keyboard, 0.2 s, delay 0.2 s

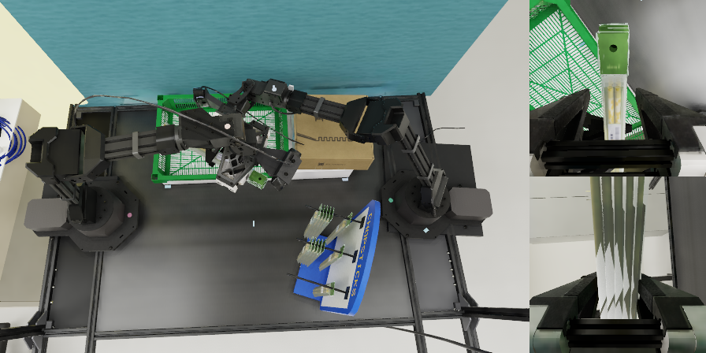R -131 800 319, -48 13 -87, 7 99 11, 27. L -46 775 288, -1 100 0, -49 -1 -87, 43. Camera 1032, 0 95 33, 100 0 0

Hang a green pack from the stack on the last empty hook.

R> x3 L> x43
